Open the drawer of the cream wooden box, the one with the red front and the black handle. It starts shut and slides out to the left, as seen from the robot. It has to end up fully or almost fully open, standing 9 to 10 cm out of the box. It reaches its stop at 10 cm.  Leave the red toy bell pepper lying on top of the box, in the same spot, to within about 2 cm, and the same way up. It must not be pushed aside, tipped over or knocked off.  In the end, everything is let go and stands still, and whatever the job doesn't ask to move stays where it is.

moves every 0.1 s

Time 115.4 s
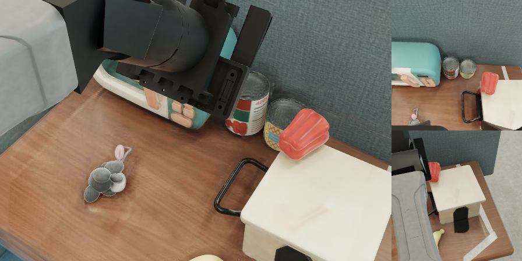C550 R502596339537568563586500449074

R500511502498500498494
R501522505496500495494
R502537507493501493488
R503549506489501492492
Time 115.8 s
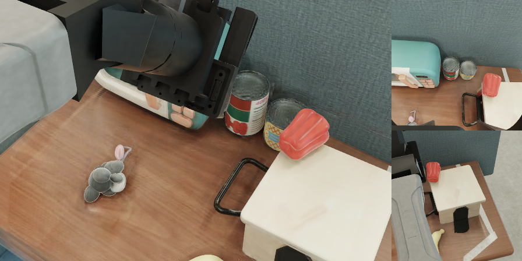C550 R501601341539568562587495450057

R507549505489502491500
R511550506489502490493
R513550505490502489487
R513546505490502489500
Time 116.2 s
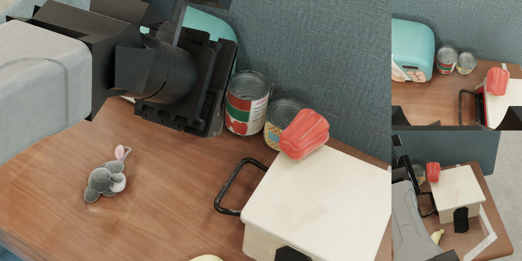C550 R503615343545570555586483451046

R514547504490502488492
R515547505490502488489
R515545503491501489500
R517546502490501489500
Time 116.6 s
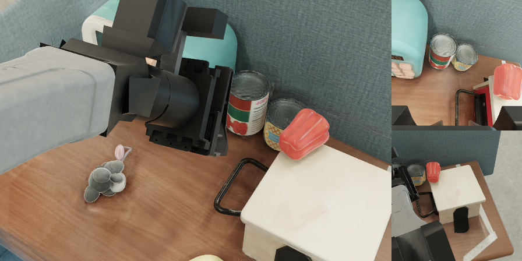C550 R506628345552571548583471453037

R517542501491501489500
R516539501492501489500
R512530499493501491500
R510526498495500494500
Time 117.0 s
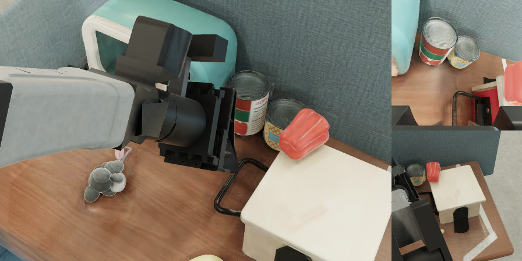C550 R510637345557570543580462454036

R509522497497500496500
R508523496497500497500
R506524494496500499500
R506523492496501499500
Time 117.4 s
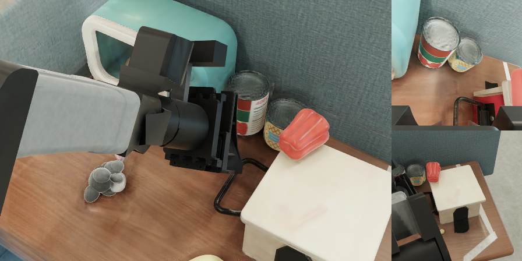C550 R512641348559567544580459455036

R506521491496501500500
R505521490496501500500
R505521490495501500500
R504523490495500501500
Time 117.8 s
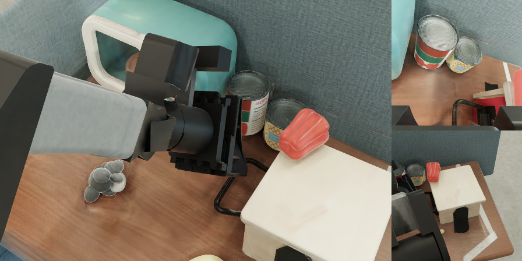C550 R514643348560566544579459454036

R503521489495500501500
R501518489495500501500
R499516489495500502500
R499516490495500502500
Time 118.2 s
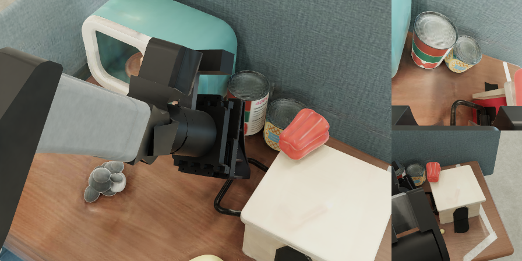C550 R515644348561566544578458454036

R498516490495500502500
R498516490495500502500
R498514490496500502500
R499510493497500501500
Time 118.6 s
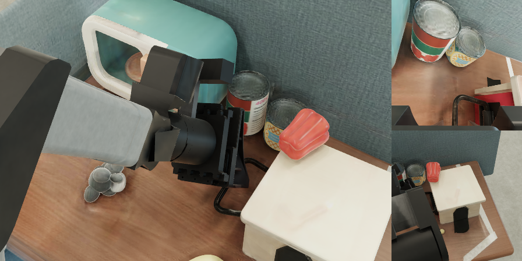C550 R514647346560568542579458455036

R500504497
hold
hold
hold
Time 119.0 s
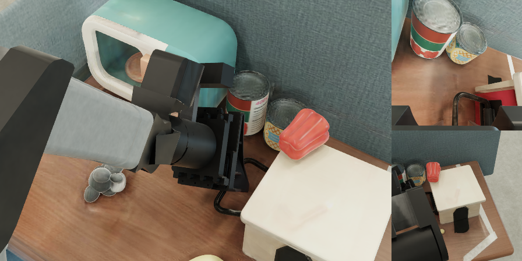C550 R514648345560569541579457456036

R499499501501500500465
R499500501500500500465
R499500501500500500478
R500499500500500500494
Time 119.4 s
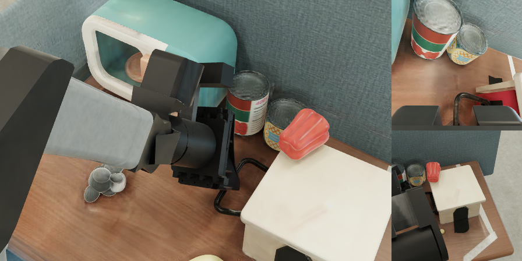C550 R514648345560569541579458456006

R501499500500500500494
R500499500500500500494
R494499504
R487499507
R476499514
R465499520
R468499518
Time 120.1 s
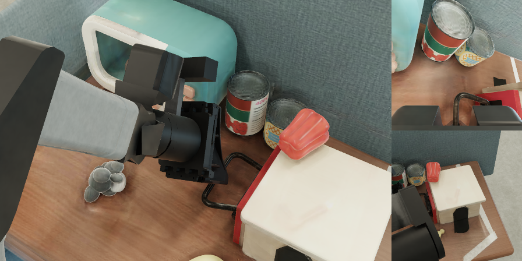C550 R509648348561568541578456456006

R470499517
R474499515
R475499515
R476499514
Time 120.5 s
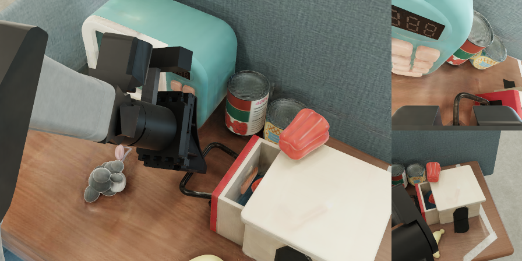C550 R503648352561568540578455456006

R479499512
R481499511
R483499510
R484499509
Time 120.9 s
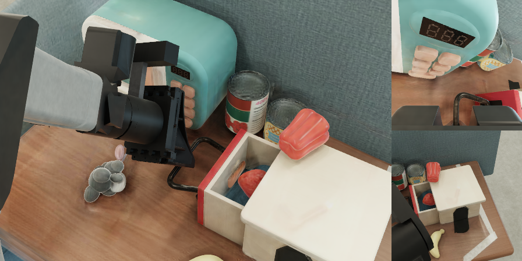C550 R498648355561568540578455456006

R485499509
R487499508
R487499508
R487499508
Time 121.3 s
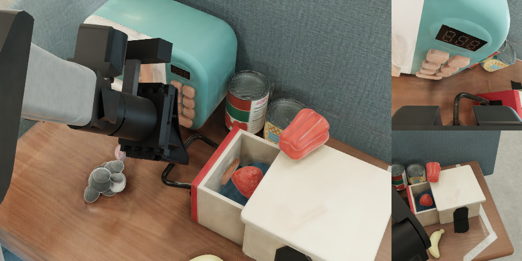C550 R496648356561568540578455456006

R489498507
R490499506
R492499505
R492499505
R492499505
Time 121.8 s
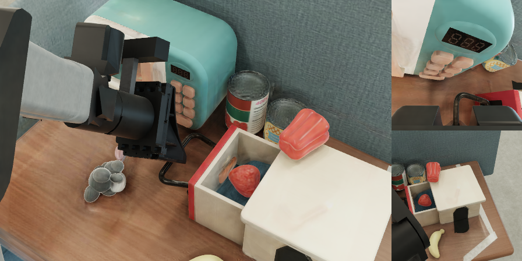C550 R495648357561568540578455456006

R492499505
R494498504
R496499503
R498499502
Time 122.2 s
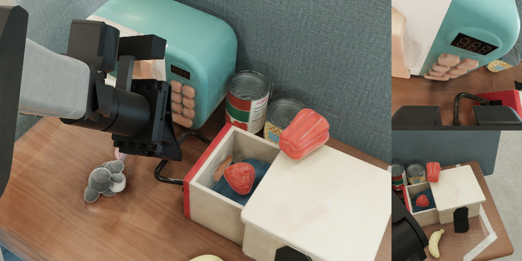C550 R494648358561569540579457456006

hold
hold
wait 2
R500499501500500500524
R500499501500500500524
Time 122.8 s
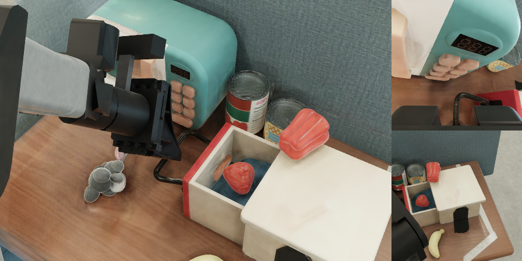C550 R493647358560569541579457456019

R500499500500500500522
R502500499
R503501497
R503501497
R503501497
R498490493499500499506
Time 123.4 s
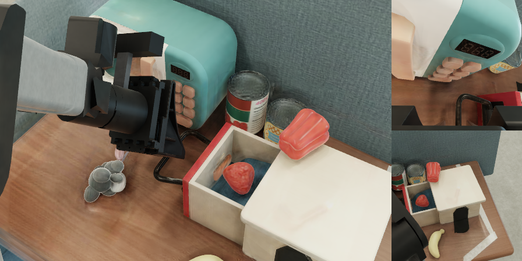C550 R493647359560569541579458456030

R492479489499500499506
R486463484
R480447482
R482446484503501498500
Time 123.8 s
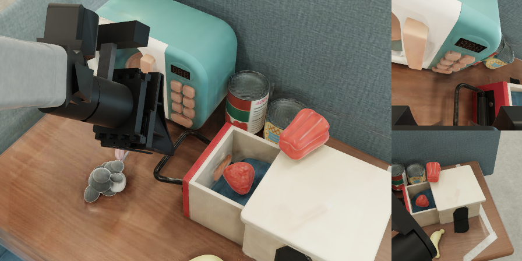C550 R489641355558570541580457458036

R487453485502502498500
R495473486500503498500
R500488487498503498500
R503494490498503498500
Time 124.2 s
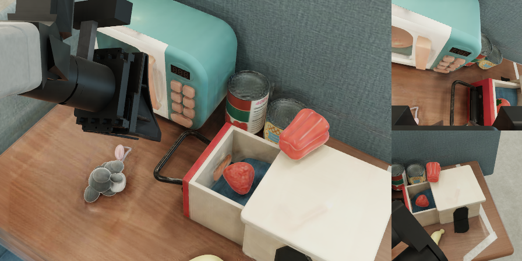C550 R485631353559570542580458458036

R503494494500502498500
R503493497501502498500
R503492499502502498500
R502492499502502499500
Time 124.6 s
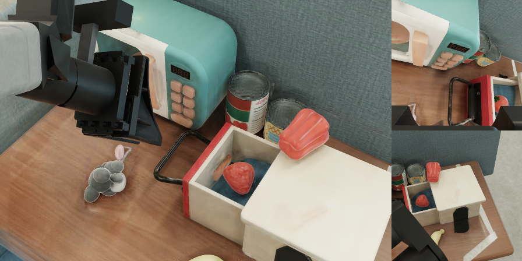C550 R485631351560570540579456457036

R501493500
R500494501
R500496502
R500498502
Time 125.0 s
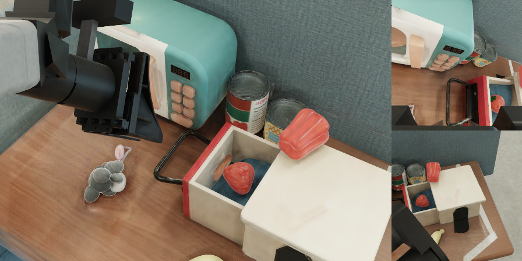C550 R485629351561569540579457456036

hold
hold
hold
hold
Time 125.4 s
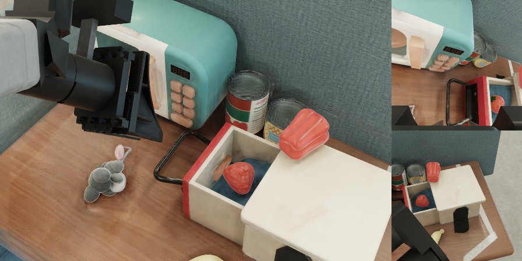C550 R485629351561569540579457456036

hold
hold
hold
hold
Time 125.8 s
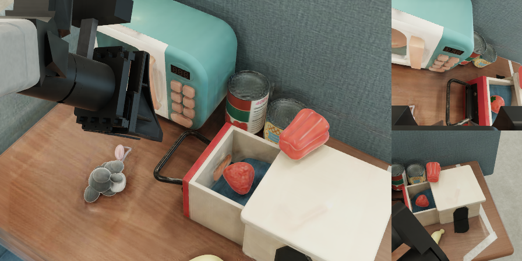C550 R485629352561569540579457456036

hold
hold
hold
hold
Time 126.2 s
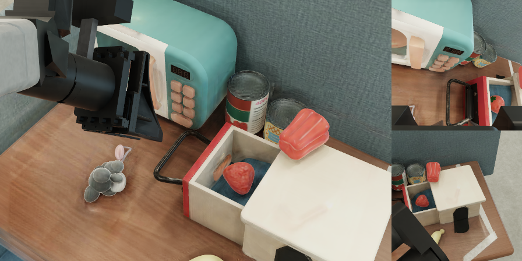C550 R485629352561569540579457456036

done
